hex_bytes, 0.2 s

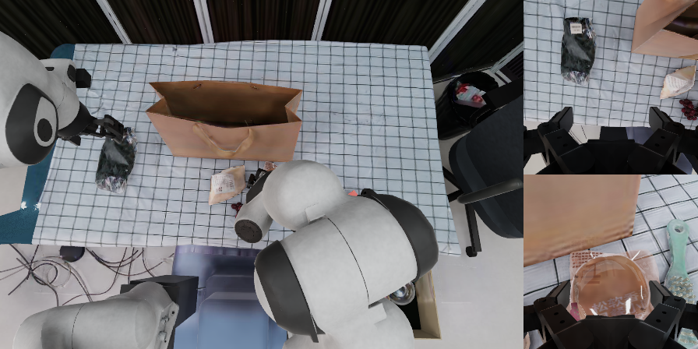R 41 1005 247, 22 79 57, 93 0 -36, 85. L -366 668 257, 0 100 0, 100 0 5, 85. Camera 1026, 0 97 26, 100 0 0

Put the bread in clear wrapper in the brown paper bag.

7FD8097E2806806803799800800800800800800000
